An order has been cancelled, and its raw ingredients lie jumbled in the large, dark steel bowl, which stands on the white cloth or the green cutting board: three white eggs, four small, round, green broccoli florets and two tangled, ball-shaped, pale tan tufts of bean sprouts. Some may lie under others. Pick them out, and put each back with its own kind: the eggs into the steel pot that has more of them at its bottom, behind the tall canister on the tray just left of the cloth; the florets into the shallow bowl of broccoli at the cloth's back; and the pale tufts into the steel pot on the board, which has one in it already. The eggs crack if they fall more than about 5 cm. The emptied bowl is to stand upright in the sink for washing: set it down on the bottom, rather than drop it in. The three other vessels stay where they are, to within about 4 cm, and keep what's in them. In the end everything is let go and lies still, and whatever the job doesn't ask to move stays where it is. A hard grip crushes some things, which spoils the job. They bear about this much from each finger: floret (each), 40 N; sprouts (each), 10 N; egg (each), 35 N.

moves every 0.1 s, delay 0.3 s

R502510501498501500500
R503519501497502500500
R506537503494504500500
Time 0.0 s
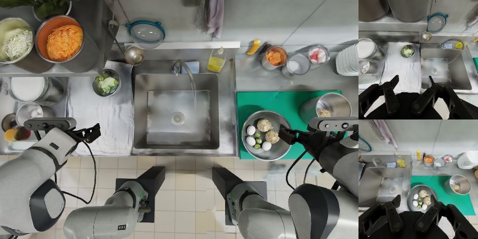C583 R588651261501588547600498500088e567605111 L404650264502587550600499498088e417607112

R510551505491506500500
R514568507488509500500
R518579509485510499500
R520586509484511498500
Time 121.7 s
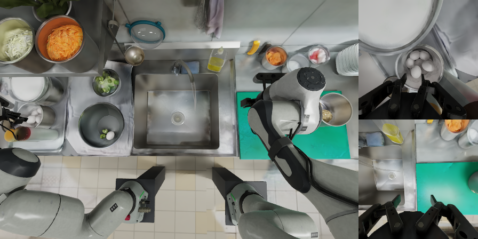C583 R571693286500600500600500499088e572577176 L270720282499600502585502448047e366612219

L559469487499499502500
L572489482500498502500
L577502479502498503500
L579508476503498503500
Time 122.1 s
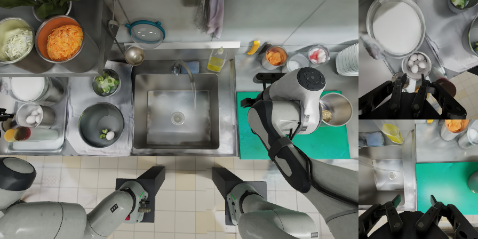C583 R571693286500600500600500499088e572577176 L275695283500600506585503447047e373601213

L581512474503491502500
L583515473503485501500
L585520472501478500500
L585525472500475499500
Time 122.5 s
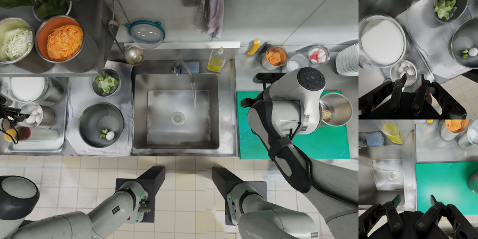C583 R571693286500600500600500499088e572577176 L301694282500599510585505448047e389587203

L583527471497473499508
L581528472494473499508
L579528473492472500508
L577527475491472501500
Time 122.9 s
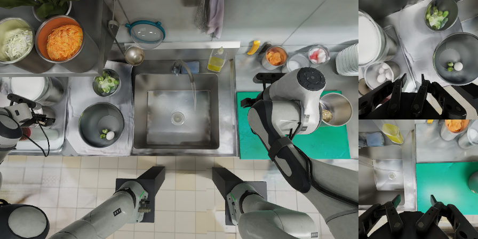C583 R571693286500600500600500499088e572577176 L328702276502599513594503467048e401580192

L572528478492472502500
L568529480493471503500
L551534485496478504500
L536538489498486504500
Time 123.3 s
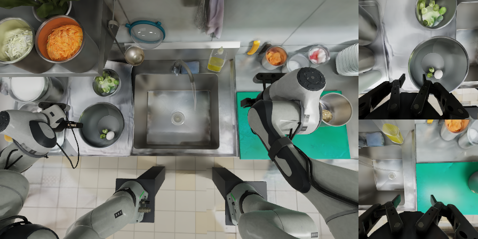C583 R571693286500600500600500499088e572577176 L356713268503600505600497495056e409578185

L516535496499492503500
L502534501499496503500
L494524508499498502500
L492515511
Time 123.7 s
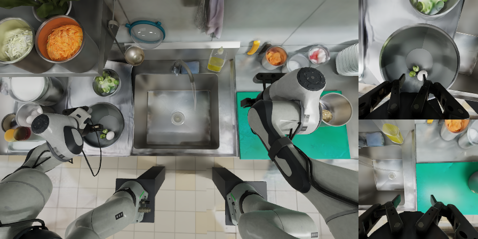C583 R571693286500600500600500499088e572577176 L374723263502600501599498515056e412577184

L491508512
L491503513
L491501514
L491501514
